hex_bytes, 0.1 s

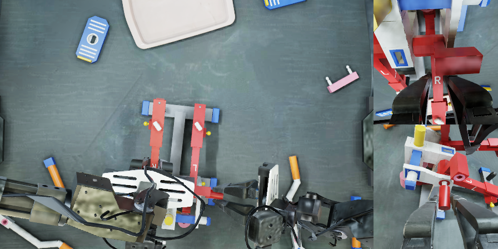R 72 782 -107, -89 45 13, 2 -24 97, 15. L -48 774 -46, 2 96 27, -100 -1 10, 13. Camera 871, 2 100 3, 100 -2 0

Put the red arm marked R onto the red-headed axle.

80D80480F8017FE81FFFF800800800800800800FFF
